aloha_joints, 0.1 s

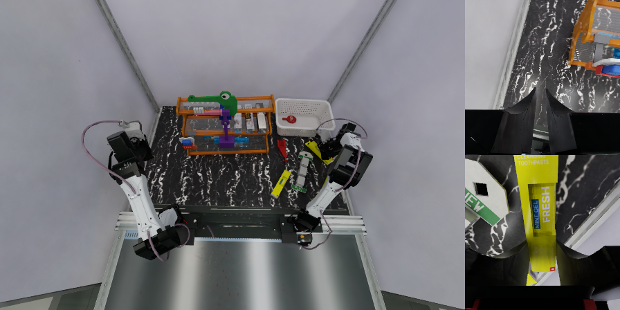R joints -29 118 87 -47 -14 -62, 373 -495 46, 29 12 -95, 56 -83 7, 37. L joints 28 55 70 -51 12 9, 246 402 297, 80 18 -57, 23 -97 0, 14. Camera -152 17 975, 49 2 -87, 3 -100 -1
[0.482, 0.963, 1.223, -0.890, 0.217, 0.152, 0.17, -0.505, 2.053, 1.524, -0.828, -0.251, -1.079, 0.44]

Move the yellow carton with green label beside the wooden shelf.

[0.482, 0.963, 1.223, -0.890, 0.217, 0.152, 0.17, -0.498, 1.829, 1.487, -0.958, -0.253, -1.087, 0.31]
